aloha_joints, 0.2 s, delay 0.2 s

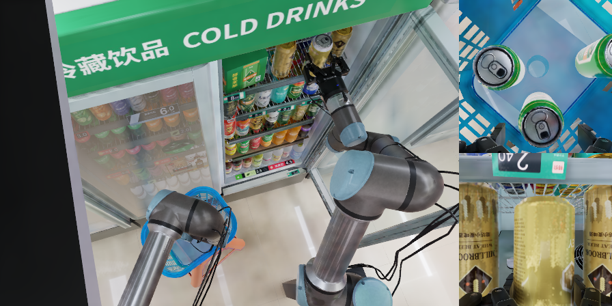R joints 62 -55 109 -234 -62 0, 747 -408 313, 100 0 1, 0 100 0, 67. L joints 55 7 83 -180 -90 -5, 502 119 -533, 0 0 -100, 49 87 0, 87. Camera 160 63 1302, 32 -10 -94, -28 -96 0
[0.965, 0.130, 1.447, -3.149, -1.567, -0.084, 0.99, 1.084, -0.962, 1.905, -4.090, -1.086, 0.009, 0.76]

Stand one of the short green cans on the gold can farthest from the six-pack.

[0.966, 0.239, 1.318, -3.129, -1.567, -0.082, 0.54, 1.128, -0.850, 1.766, -4.061, -1.128, 0.008, 0.52]
